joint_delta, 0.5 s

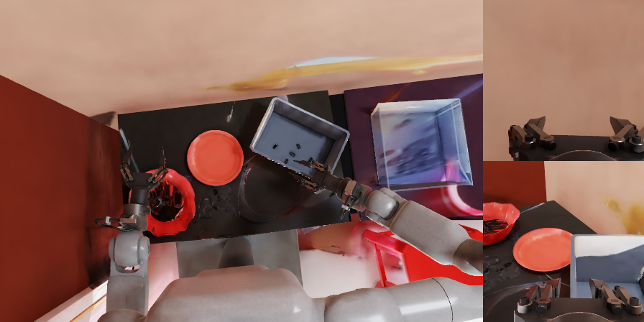R joints 15 4 -109 107 47 24 -10, 324 -222 177, 45 70 -56, 85 -52 3, 41. L joints 98 -74 -34 -129 -10 17 2, 418 210 319, 96 -15 -26, -16 -99 -1, 89. Camera 273 -44 1408, 7 -1 -100, -10 -99 0

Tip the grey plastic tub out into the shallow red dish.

R471549490461510538533501
